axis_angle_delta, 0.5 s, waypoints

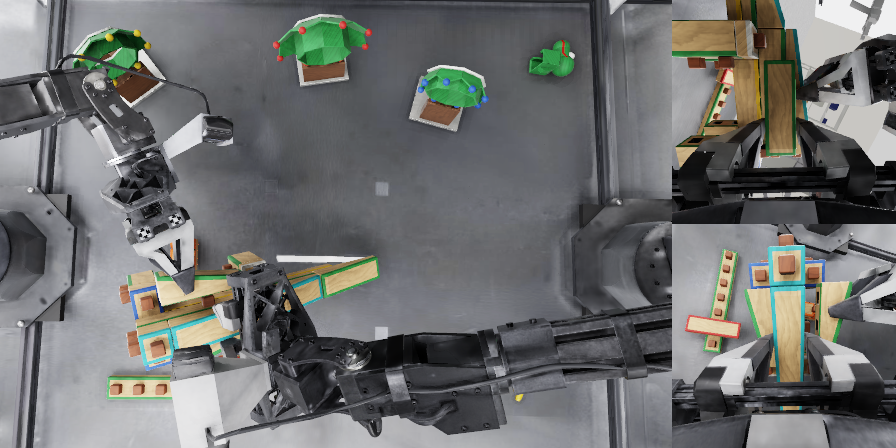R -73 108 185, 9 67 -74, 95 15 26, 31. L -23 152 186, -86 -36 -35, -18 -43 89, 31. Camera -7 -11 712, 9 -1 -100, 2 -100 1

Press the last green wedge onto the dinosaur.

right rotation: -0.71 0.70 -0.02 0.1; gripper: 0.0
left position: -0.2 0.0 -1.0; rotation: 0.86 -0.20 0.47 1.1; gripper: 0.0
